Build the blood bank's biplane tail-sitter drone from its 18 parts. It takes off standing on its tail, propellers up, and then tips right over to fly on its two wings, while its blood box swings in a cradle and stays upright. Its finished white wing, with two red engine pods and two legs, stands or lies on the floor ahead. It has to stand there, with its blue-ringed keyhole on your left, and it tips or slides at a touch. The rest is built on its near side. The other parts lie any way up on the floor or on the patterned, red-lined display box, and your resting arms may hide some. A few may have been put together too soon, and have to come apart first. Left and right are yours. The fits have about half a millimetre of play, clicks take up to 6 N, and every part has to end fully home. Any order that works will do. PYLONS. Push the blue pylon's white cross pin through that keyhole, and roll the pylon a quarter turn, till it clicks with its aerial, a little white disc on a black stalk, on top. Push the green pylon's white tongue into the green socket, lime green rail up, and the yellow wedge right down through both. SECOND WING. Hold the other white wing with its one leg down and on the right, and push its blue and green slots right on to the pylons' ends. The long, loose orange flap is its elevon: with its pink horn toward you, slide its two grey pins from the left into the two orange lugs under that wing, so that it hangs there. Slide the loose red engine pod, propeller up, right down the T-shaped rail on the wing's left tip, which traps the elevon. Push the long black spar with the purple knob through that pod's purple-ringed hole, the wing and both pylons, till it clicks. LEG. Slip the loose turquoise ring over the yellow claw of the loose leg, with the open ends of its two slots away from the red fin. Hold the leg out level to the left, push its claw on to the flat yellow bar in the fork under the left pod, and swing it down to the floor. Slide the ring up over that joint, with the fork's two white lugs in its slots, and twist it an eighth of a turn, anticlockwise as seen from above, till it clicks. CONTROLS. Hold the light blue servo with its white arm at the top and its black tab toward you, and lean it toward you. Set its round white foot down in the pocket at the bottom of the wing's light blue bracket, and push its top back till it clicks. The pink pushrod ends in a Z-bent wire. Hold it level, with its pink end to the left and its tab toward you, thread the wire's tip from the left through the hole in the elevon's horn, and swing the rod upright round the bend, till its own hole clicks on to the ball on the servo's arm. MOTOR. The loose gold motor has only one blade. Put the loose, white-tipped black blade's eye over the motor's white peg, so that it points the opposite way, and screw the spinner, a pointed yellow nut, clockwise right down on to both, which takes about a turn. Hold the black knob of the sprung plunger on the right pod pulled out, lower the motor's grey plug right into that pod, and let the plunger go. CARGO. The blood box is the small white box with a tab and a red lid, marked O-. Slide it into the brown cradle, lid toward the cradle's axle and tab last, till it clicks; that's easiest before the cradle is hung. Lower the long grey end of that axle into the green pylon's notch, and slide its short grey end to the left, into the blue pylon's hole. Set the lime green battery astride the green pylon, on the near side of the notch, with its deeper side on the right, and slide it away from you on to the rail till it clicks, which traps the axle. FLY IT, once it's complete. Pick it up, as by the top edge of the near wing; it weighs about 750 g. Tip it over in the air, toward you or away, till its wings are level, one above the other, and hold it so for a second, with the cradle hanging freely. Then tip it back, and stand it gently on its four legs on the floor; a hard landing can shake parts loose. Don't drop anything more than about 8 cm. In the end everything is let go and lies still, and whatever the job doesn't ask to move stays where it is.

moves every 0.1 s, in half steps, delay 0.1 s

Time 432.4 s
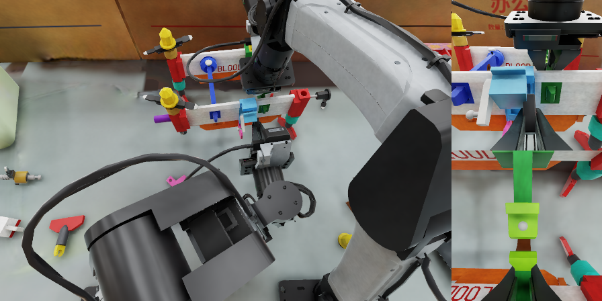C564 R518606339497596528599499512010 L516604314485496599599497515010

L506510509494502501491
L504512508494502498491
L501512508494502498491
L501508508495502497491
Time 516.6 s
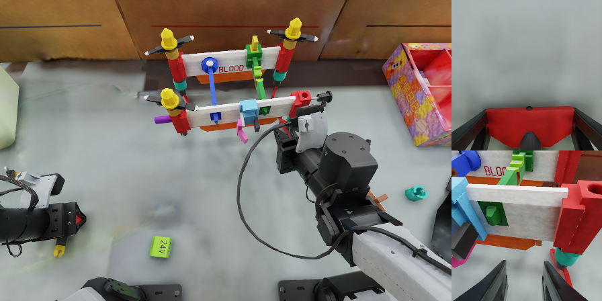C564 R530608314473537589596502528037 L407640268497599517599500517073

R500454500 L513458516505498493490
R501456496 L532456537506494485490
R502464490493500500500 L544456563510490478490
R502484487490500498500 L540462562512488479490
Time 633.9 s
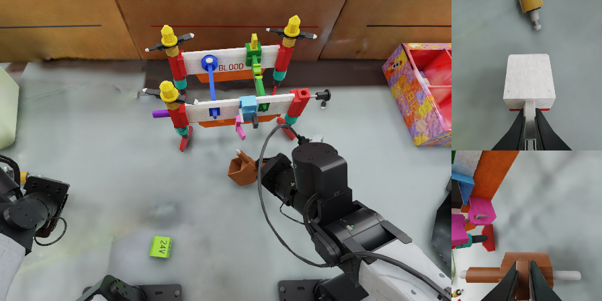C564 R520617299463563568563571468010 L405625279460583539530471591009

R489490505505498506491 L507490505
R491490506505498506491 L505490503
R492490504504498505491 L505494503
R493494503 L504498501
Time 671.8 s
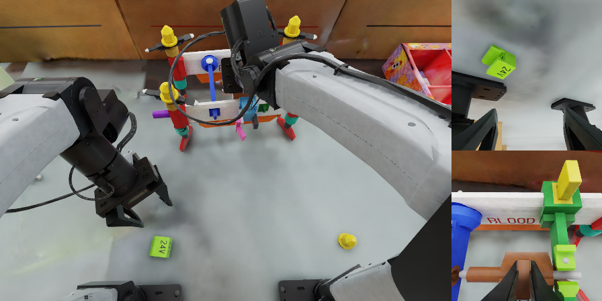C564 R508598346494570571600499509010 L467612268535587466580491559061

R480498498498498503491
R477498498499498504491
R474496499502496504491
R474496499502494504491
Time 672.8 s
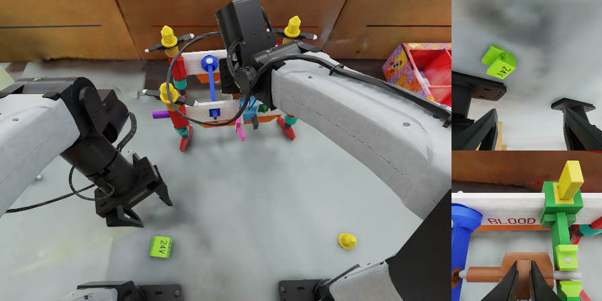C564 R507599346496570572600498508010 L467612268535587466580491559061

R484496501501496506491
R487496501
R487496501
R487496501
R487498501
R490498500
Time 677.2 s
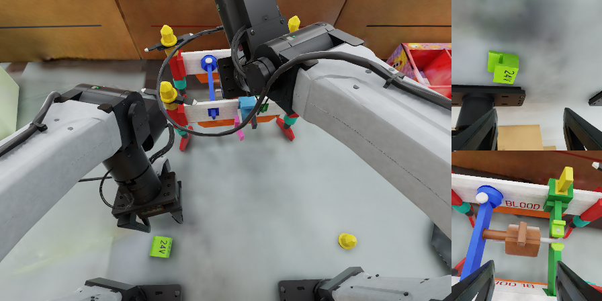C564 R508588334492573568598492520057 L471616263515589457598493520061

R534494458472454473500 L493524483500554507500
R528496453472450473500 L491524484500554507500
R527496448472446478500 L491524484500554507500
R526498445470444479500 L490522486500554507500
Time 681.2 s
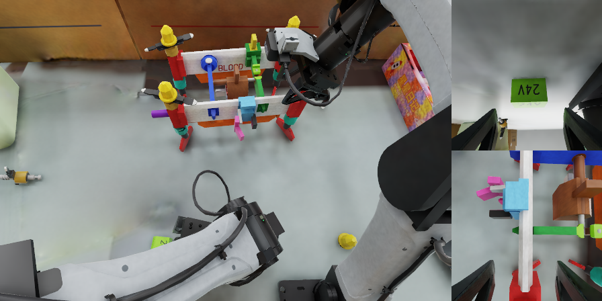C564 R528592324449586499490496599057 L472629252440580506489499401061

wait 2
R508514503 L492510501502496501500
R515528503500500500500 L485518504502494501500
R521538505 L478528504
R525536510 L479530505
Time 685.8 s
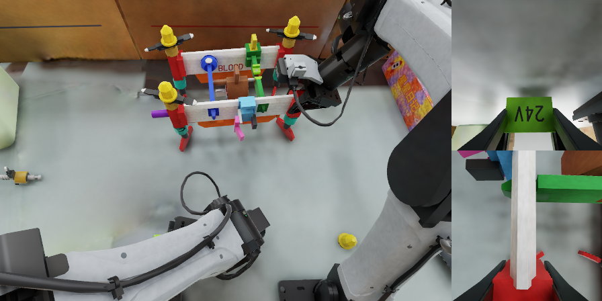C564 R535606325449586499491495599034 L468633254441580506491500400039

L537450514494474484490
L542456520492464477490
L545456526489460473490
L549456532490460469490
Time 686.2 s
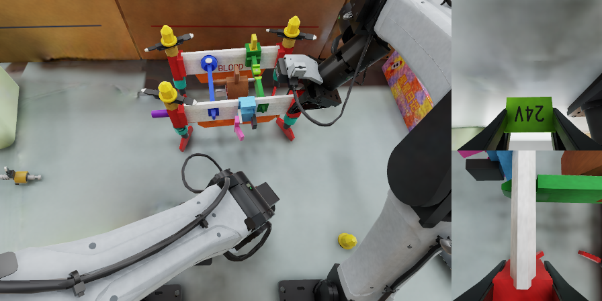C564 R535606325449586499491495599034 L475626259449586498504500400039

L545454536490462469490
L544454538488462468490
L539450542490464466490
L538448546491466464490
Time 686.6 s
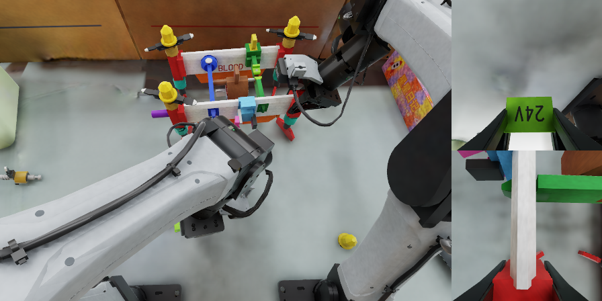C564 R535606325449586499491495599034 L481619266464593490523498403039

L533444550494466464490
L530442555495468462490
L525438559499468460490
L521434561501468460490
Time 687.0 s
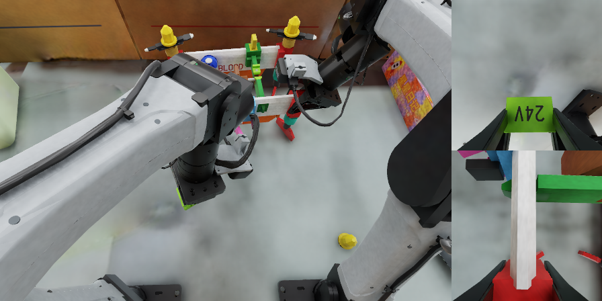C564 R535606325449586499491495599034 L484608278485598485543493410039

L515428562503470458490
L511424564505472457490
L506422565508472457490
L505422562509472455490
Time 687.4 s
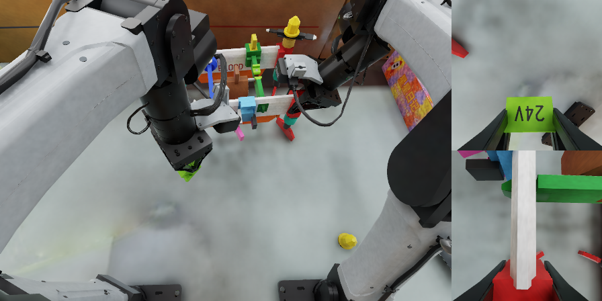C564 R535606325449586499491495599034 L483596290506599490558488419039

L522432557505472455490
L540442555499472453490
L552448551496472451490
L553448554494470449490
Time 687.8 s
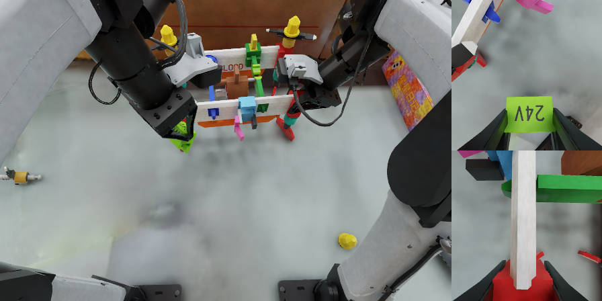C564 R535606325449586499491495599034 L482586299525597497567480428039

L550442554495470448490
L548438558496472446490
L556460559506492453490
L564482559514512459490
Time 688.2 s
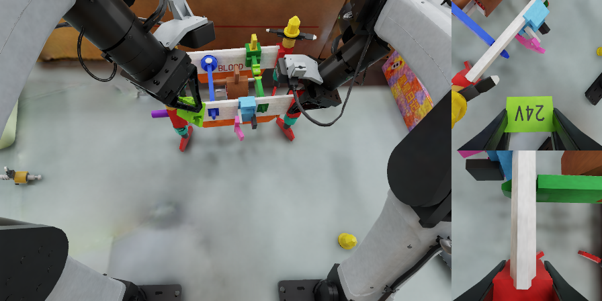C564 R535606325449586499491495599034 L486578308544590502571466438039

L573498563525528464490
L574500576536534466490
L575496577545538468490
L575492574546538469490
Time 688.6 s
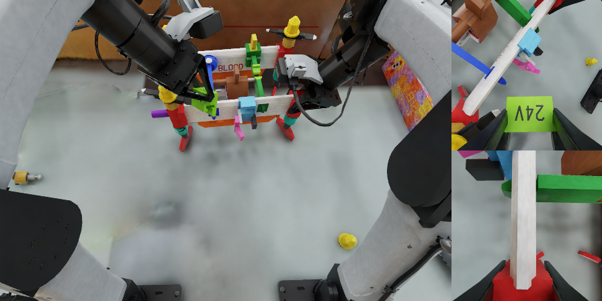C564 R535606325449586499491495599034 L491580313554584501563460433039

L576490570546538469490
L572490568546538469490
L572490565546538469490
L570488564548538470490
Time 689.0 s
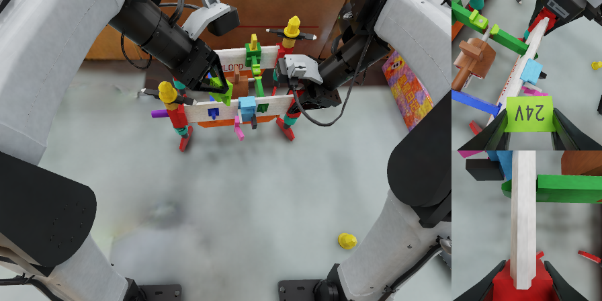C564 R535606325449586499491495599034 L499583322562578504546468417039

L571486559547536472490
L570486556547536472490
L570484554547536472490
L569482551548536470490
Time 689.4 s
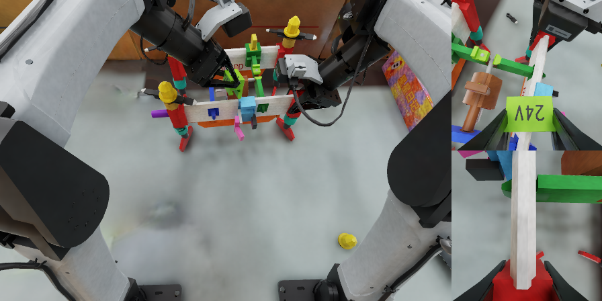C564 R535606325449586499491495599034 L504585327568573506533477409039

L567482547547534472490
L565482543544532472490
L555482533534526475490
L549490524524520480490
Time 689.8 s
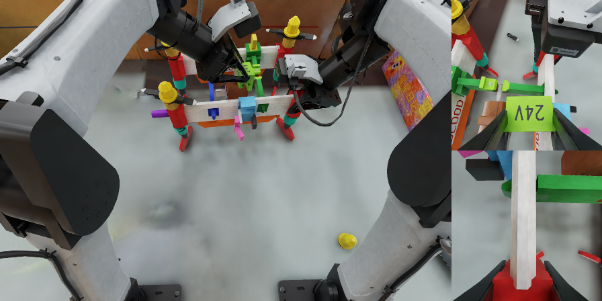C564 R535606325449586499491495599034 L510586333574566508518492402039

L545492516517514483490
L545494512514512483490
L546498508512510486490
L539496507509508487490
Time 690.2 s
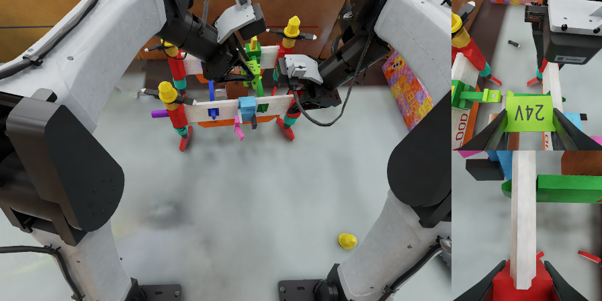C564 R535606325449586499491495599034 L513588334576564508514496401039

L537494506509508487490
L536496508509506487490
L536498508508506486490
L534492507506506487490
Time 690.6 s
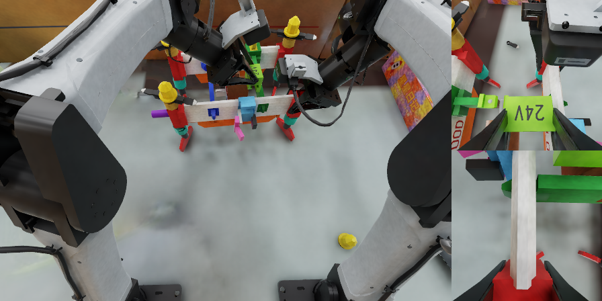C564 R535606325449586499491495599034 L515590334576564508512497401039

L530484509509504487490
L529482508509504487490
L526482508508504489490
L525478506508506489490
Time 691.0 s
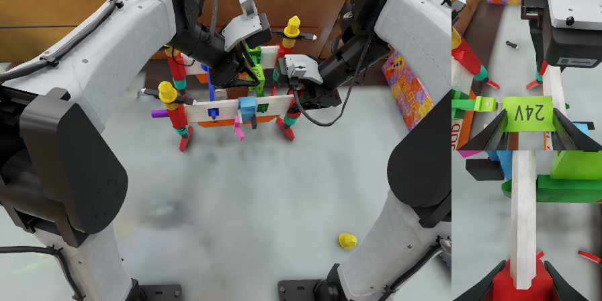C564 R535606325449586499491495599034 L516591334577564508512497401039

L525480506508506489490
L523480506508504489490
L515482506505504489490
L508488503503502492490
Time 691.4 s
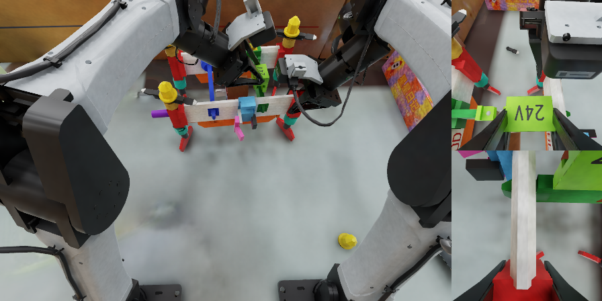C564 R535606325449586499491495599034 L518589335579561508511499401039

L503494502
hold
hold
hold
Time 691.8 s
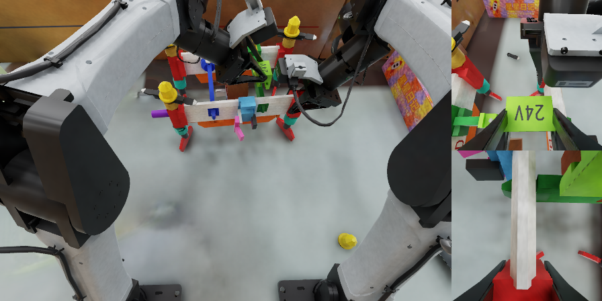C564 R535606325449586499491495599034 L519588335580559508510500400039

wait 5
L498506499
L498510499500500503490
L500516497501498506490
L500520497501498506490
L497522498501498506490
L498514499
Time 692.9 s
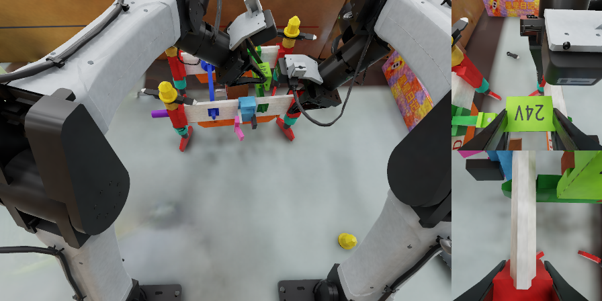C564 R535606325449586499491495599034 L519590335580559508510499401039

L498510499
L498508499
L500510497
L500510497
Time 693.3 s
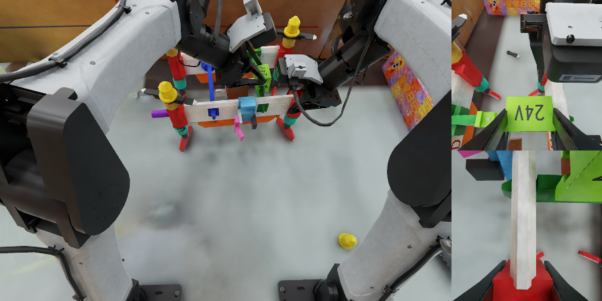C564 R535606325449586499491495599034 L519591335580559508510500401039

L498512499501498506490
L498510499500498507490
L498514499500500507490
L498516499499502504490
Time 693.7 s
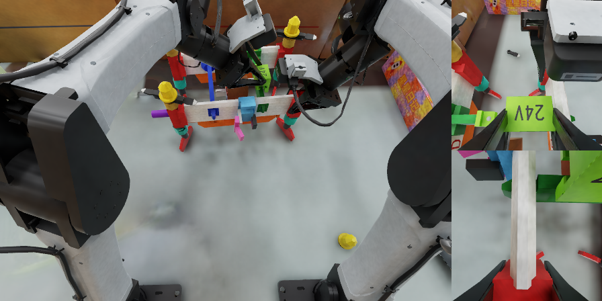C564 R535606325449586499491495599034 L519591335580559508510500401039

L497520498
L497524498499502502490
L497526498500500503490
L497530498502498504490
L500526497502496504490
L498518499503494507490
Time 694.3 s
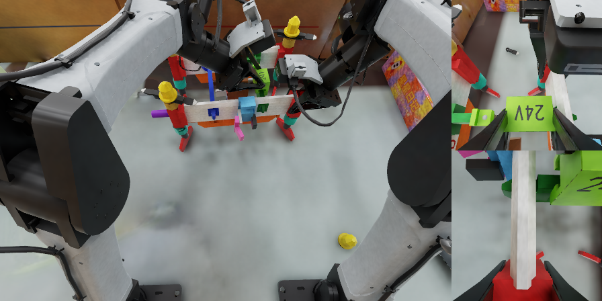C564 R535606325449586499491495599034 L519594335580560508510499401039

L497512500504496505490
L497506500502500504490
L496504499
L496504499
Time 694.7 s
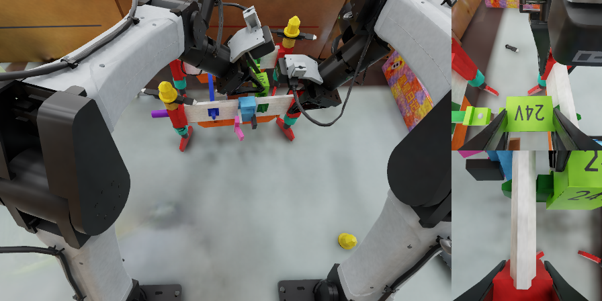C564 R535606325449586499491495599034 L519596335579560508511499401039

L496504499
L497502498
L497504498
L497502498
L496502499
L496502499
hold
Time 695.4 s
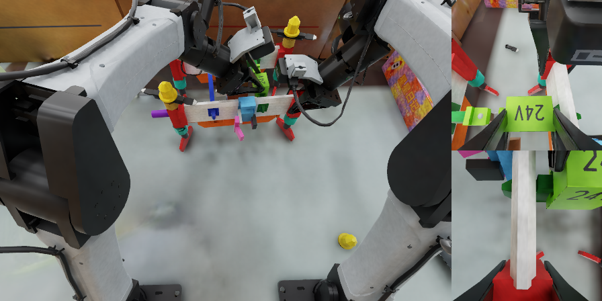C564 R535606325449586499491495599034 L519596335579560508510500401040

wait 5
L498500503502496501490
L498498510502494501490
L498498513498496503490
L500498514494500505490
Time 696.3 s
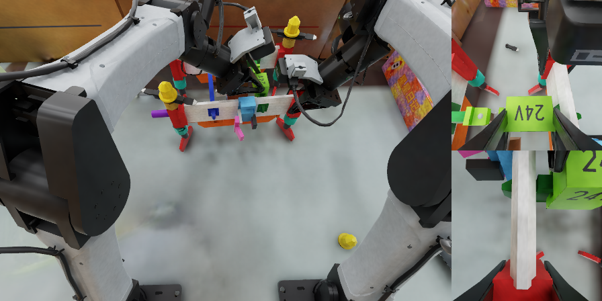C564 R535606325449586499491495599034 L519596335579561508510500401039

L497500518497504505490
L496510517499506502490
L495514514505506496490
L495512518510502492490
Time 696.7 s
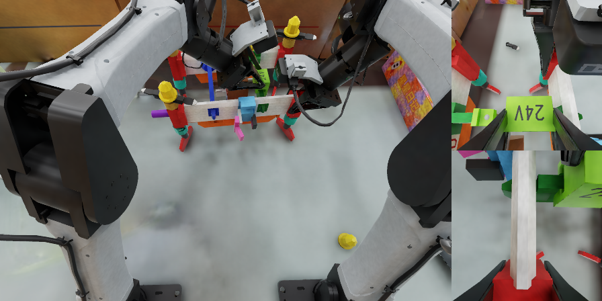C564 R535606325449586499491495599034 L519595336577564507510499400040

L495512521510498490490
L496510527510494490490
L496500534507494490490
L494498540502494494490
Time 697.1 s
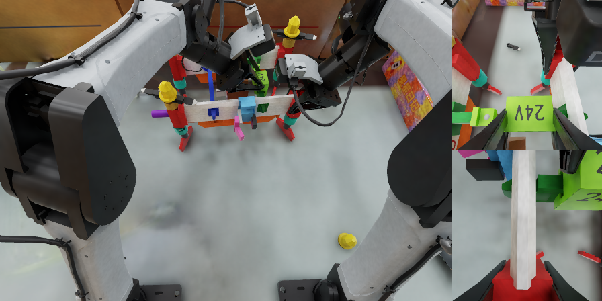C564 R535606325449586499491495599034 L519596337578562508510500400040

L496500537501494496490
L494498537501498498490
L493498531501502498490
L492498536502504501490
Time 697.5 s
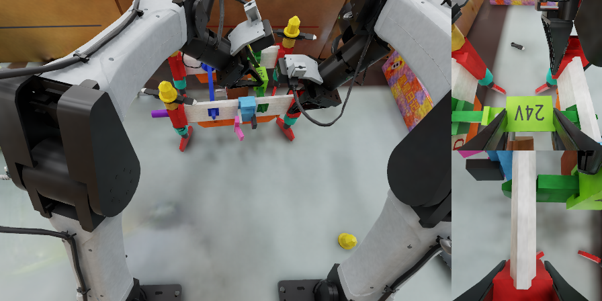C564 R535606325449586499491495599034 L519596339578562508511499401040

L490498539508502499490
L490498542515498496490
L489498544519496494490
L489498544519496494490
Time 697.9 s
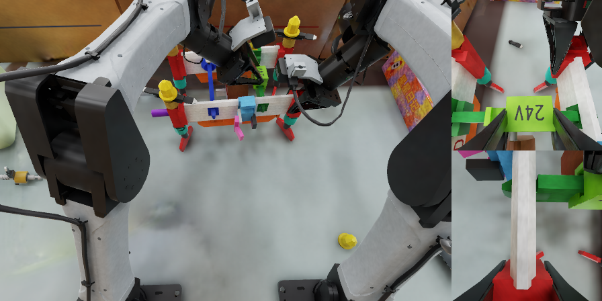C564 R535606325449586500491495600034 L519596340577564505510496401040

L489498544518496495490
L490498542518496495490
L490498539518496495490
L490498539518496495490
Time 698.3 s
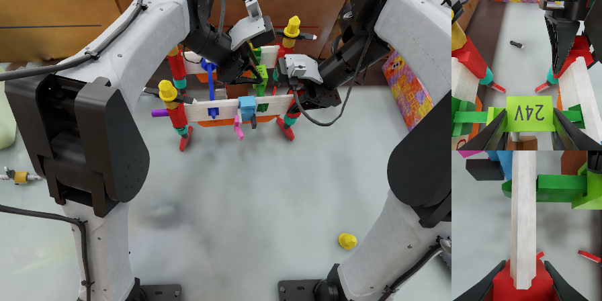C564 R535606325449586500491495600034 L519596341577564506510497401040

L490498539515496496490
L492498536515496496490
L492498536516496499490
L493498534516496499490
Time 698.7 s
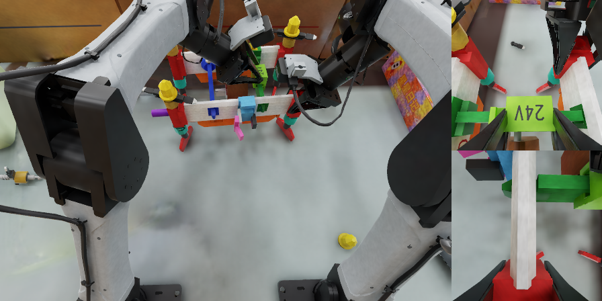C564 R535606325449586500491495600034 L519596341578563506510497401040

L494496533516498499490
L494496533516498499490
L494496533516498499490
L494496530513496499490
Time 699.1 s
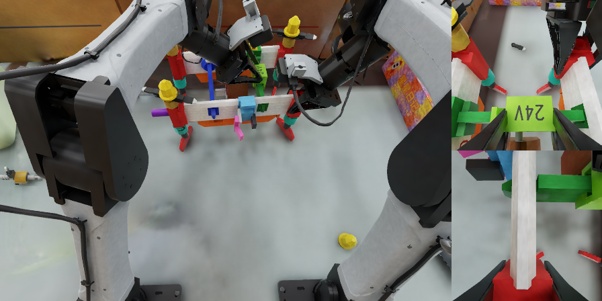C564 R535606325449586500491495600034 L519596342579562506509498400040

L495496528513496499490
L498496510
L499496509
L499496509
L499498509
L499498509
L499496509
L499496509
L500498507
L499498509
L499498509
L500496507
L499498509
